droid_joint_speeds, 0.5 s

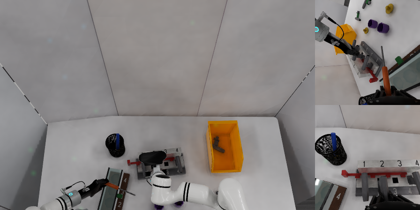R joints 83 118 -137 -58 -137 -73 256, 413 55 117, 42 5 -91, 10 -100 -1, 18. L joints -2 -93 82 67 81 69 -3, 366 265 131, 50 -64 -58, -37 45 -81, 15. Camera 56 58 1359, 48 -2 -88, -3 -100 0

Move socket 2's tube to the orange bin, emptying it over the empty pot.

[-0.16, -0.13, -0.08, -0.34, -0.06, 0.00, 0.01, 1.00, 0.03, -0.03, 0.02, 0.07, 0.03, -0.03, -0.03, 1.00]
